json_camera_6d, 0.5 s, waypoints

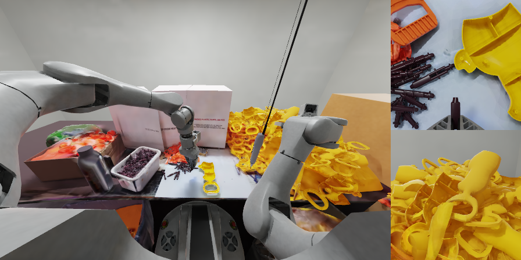R 518 -23 616, 45 -8 89, 88 22 -43, 119. L -15 214 657, 10 81 58, 86 22 -46, 4. Base. Camera 573, 0 -89 -46
{"right": {"position": [0.518, -0.023, 0.616], "rotation": [0.164, -0.972, -0.168, 0.877, 0.222, -0.426], "gripper": 0.119}, "left": {"position": [-0.015, 0.214, 0.657], "rotation": [0.505, -0.543, 0.671, 0.857, 0.222, -0.465], "gripper": 0.004}, "base": [0.000, 0.000, 0.000]}

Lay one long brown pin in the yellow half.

{"right": {"position": [0.517, -0.023, 0.616], "rotation": [0.164, -0.972, -0.168, 0.878, 0.221, -0.425], "gripper": 0.119}, "left": {"position": [0.043, 0.208, 0.676], "rotation": [0.178, -0.597, 0.782, 0.966, -0.046, -0.255], "gripper": 0.002}, "base": [0.000, 0.000, 0.000]}
